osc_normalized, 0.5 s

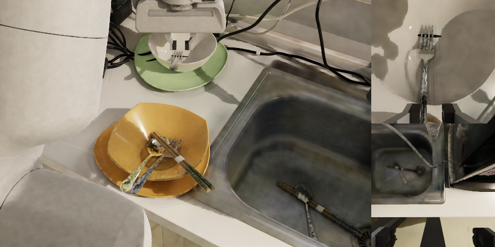R 330 -260 354, 5 1 -100, -2 -100 -1, 78. L 588 408 112, -18 -11 -98, 47 -88 1, 20. Camera -117 7 733, 59 32 -74, 49 -87 1

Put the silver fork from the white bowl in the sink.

[0.000, 0.000, 0.000, 0.000, 0.000, 0.000, -1.00, -0.001, 0.004, -0.004, 0.000, 0.000, 0.000, 0.46]
